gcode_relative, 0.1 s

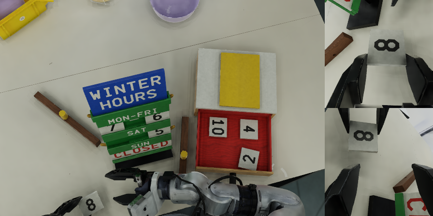R 200 85 84, 27 90 -34, 71 5 70, 61. L 177 165 58, 50 -67 -55, -82 -16 -55, 41. Camera 77 9 939, 30 -8 -95, -24 -97 0

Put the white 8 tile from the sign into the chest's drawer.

T1 G91 G1 X-3.3 Y2.4 Z-1.0 A-1.3 B1.8 C0.5 S61.9
T2 G91 G1 X0.0 Y0.0 Z0.0 A-0.1 B0.0 C-0.1 S0.0
